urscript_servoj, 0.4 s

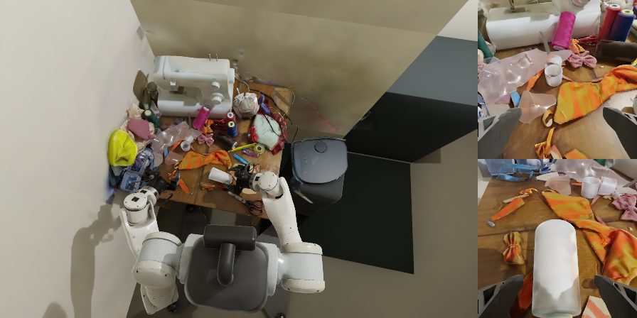R joints -92 -79 73 -108 -23 30 63, 354 41 52, 25 78 -58, 95 -30 1, 70. L joints 118 -81 -124 -135 5 49 -51, 351 298 139, 78 -23 -58, -28 -96 1, 82. Camera 29 -28 1201, 34 2 -94, 5 -100 -1
servoj([-1.6123, -1.3782, 1.2719, -1.8918, -0.3982, 0.5180, 1.1079]) # right
rq_move(38) # right
servoj([2.0550, -1.4115, -2.1678, -2.3529, 0.0892, 0.8623, -0.8916]) # left
rq_move(0) # left

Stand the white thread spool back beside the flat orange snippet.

servoj([-1.5595, -1.4563, 1.2034, -1.7620, -0.4341, 0.4849, 1.0400]) # right
rq_move(39) # right
